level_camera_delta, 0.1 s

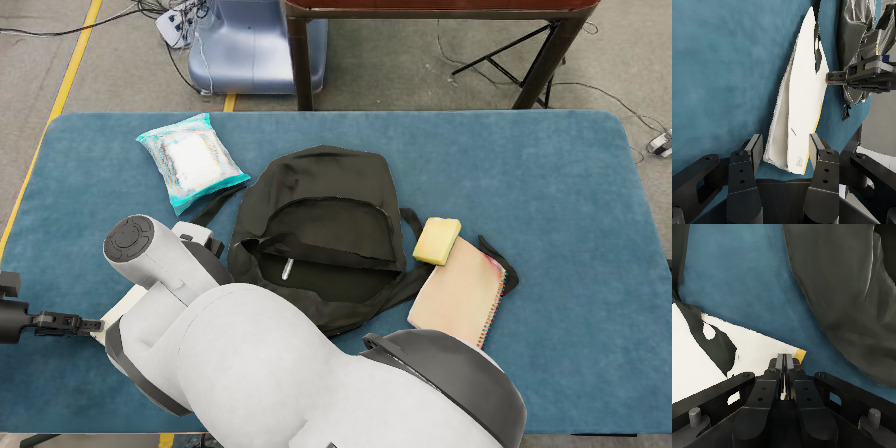R -270 828 193, 1 100 0, 95 -1 -31, 2. L -474 810 130, 83 55 1, 55 -83 1, 44. Camera 851, -1 92 39, 100 1 0

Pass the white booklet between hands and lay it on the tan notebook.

R500502500500500500499 L497498501500500499478
